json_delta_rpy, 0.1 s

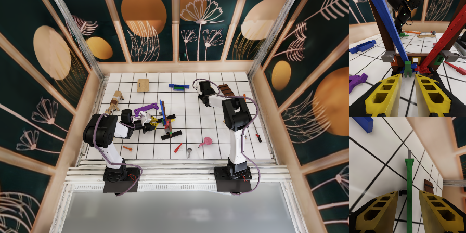R 537 -217 55, 75 -20 -63, 37 -66 65, 38. L 295 124 73, 30 -92 -26, -95 -31 0, 21. Camera -182 3 951, 51 1 -86, -1 -100 -1

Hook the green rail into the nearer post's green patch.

{"right": {"position": {"x": 5.3, "y": -0.6, "z": -3.0}, "rotation": {"roll": 0.2, "pitch": -0.5, "yaw": 0.1}, "grip": 0.41}}
